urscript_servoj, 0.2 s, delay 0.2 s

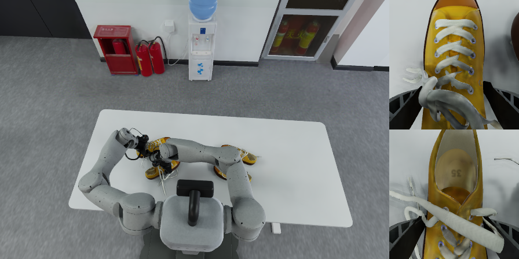R joints -17 -95 -12 -68 18 31 54, 333 211 42, -9 28 -95, 83 56 8, 75. L joints 48 -31 -33 -71 -26 23 -58, 464 291 40, 19 -47 -86, -87 -49 8, 76. Camera -144 -1 1321, 52 2 -86, 6 -100 2
servoj([-0.2993, -1.6641, -0.2095, -1.1857, 0.3142, 0.5490, 0.9473]) # right
rq_move(23) # right
servoj([0.8314, -0.5434, -0.5711, -1.2367, -0.4575, 0.3973, -1.0110]) # left
rq_move(18) # left

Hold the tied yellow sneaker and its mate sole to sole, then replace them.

servoj([-0.3051, -1.7296, -0.2303, -1.0822, 0.3268, 0.5659, 1.0016]) # right
rq_move(149) # right
servoj([0.8372, -0.5382, -0.5567, -1.2648, -0.4142, 0.3864, -0.9699]) # left
rq_move(142) # left
